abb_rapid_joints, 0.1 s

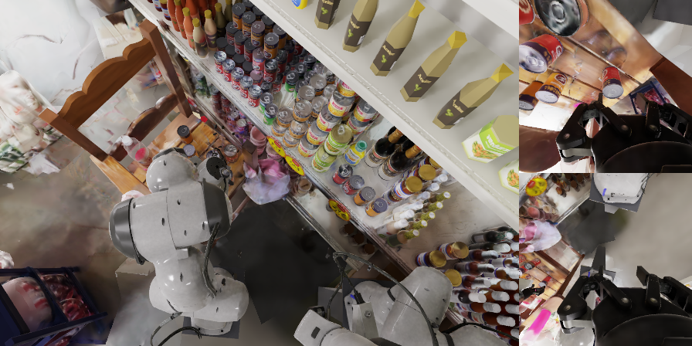R joints 60 -72 31 -158 32 93 -32, -69 -22 456, -2 9 -100, -98 -21 0, 72. L joints -4 14 21 -154 69 160 -142, 355 423 132, -2 41 -91, -100 -1 2, 72. Camera 72 133 1335, 30 2 -95, 8 -100 0
T_ROB_R: MoveAbsJ [59.9,-72.4,31.0,-157.7,31.9,92.5,-32.0], vmax, fine, tool0;
T_ROB_R: g_MoveTo 71.8;
T_ROB_L: MoveAbsJ [-4.2,13.5,21.2,-154.0,68.9,160.1,-142.0], vmax, fine, tool0;
T_ROB_L: g_MoveTo 72.1;

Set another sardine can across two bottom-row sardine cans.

T_ROB_R: g_MoveTo 71.5;
T_ROB_L: MoveAbsJ [-4.3,17.3,22.0,-151.6,72.3,162.4,-146.0], vmax, fine, tool0;
T_ROB_L: g_MoveTo 71.6;
